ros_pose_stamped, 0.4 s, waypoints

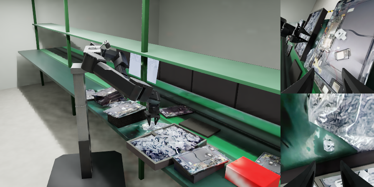R 379 -270 71, -1 1 -100, 98 19 0, 40. L 240 49 147, 7 -90 -43, -63 29 -72, 43. Camera 95 -1756 842, 13 93 -34, 99 -13 0
right_pose: {position: {x: 0.3787, y: -0.2695, z: 0.0712}, orientation: {x: -0.637, y: -0.771, z: -0.002, w: 0.006}}
right_gripper: {position: 0.0402}
left_pose: {position: {x: 0.2403, y: 0.0492, z: 0.1475}, orientation: {x: 0.303, y: -0.788, z: 0.514, w: 0.152}}
left_gripper: {position: 0.0432}

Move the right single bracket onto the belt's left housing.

right_pose: {position: {x: 0.3805, y: -0.2723, z: 0.0699}, orientation: {x: -0.637, y: -0.771, z: 0.000, w: 0.002}}
right_gripper: {position: 0.0396}
left_pose: {position: {x: 0.2215, y: 0.0170, z: 0.1514}, orientation: {x: 0.421, y: -0.757, z: 0.463, w: 0.190}}
left_gripper: {position: 0.0444}
